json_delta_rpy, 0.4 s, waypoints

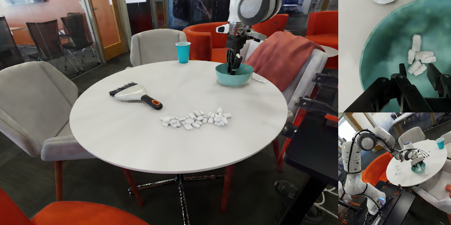R 537 -152 49, 1 0 -100, -70 71 -1, 37. Camera 184 625 371, 60 -58 -55, -73 -68 -7

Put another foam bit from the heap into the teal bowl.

{"arm": {"position": {"x": -15.8, "y": 77.3, "z": 61.9}, "rotation": {"roll": 0.0, "pitch": 0.9, "yaw": 4.3}}}
